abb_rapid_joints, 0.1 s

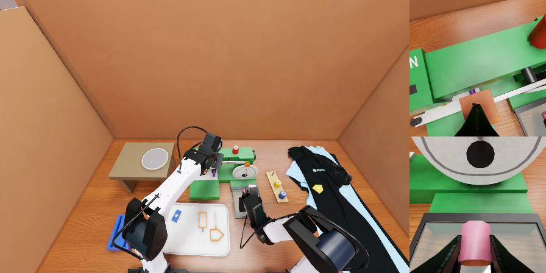R joints 34 98 20 46 26 16, 340 -119 61, 88 4 -47, 5 -100 0, 26. L joints -28 101 91 -41 -6 -8, 428 44 239, 61 -20 -77, -30 -95 1, 0. Camera -41 52 863, 70 5 -71, 3 -100 -3
T_ROB_R: MoveAbsJ [33.7,98.2,20.1,45.5,25.8,15.8], vmax, fine, tool0;
T_ROB_R: g_MoveTo 25.6;
T_ROB_L: MoveAbsJ [-27.9,101.4,91.3,-40.9,-6.5,-8.0], vmax, fine, tool0;
T_ROB_L: g_MoveTo 0.0;

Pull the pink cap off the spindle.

T_ROB_R: MoveAbsJ [34.1,98.0,18.8,45.4,26.6,16.4], vmax, fine, tool0;
T_ROB_R: g_MoveTo 13.7;
